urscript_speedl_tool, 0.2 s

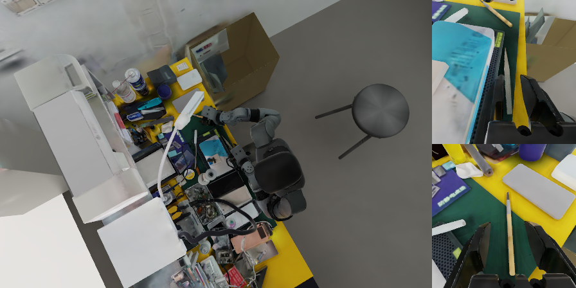R -63 1379 365, -74 64 22, 29 1 96, 45. L 77 1391 222, -44 53 73, 83 -8 56, 22. Camera 1422, 0 99 17, 100 0 0

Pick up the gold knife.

speedl(in_tool([-0.009, 0.003, 0.011, 0.00, 0.00, 0.00]), a=5) # right
rq_move(119) # right
speedl(in_tool([-0.003, 0.004, 0.007, 0.00, 0.00, 0.00]), a=5) # left
rq_move(189) # left
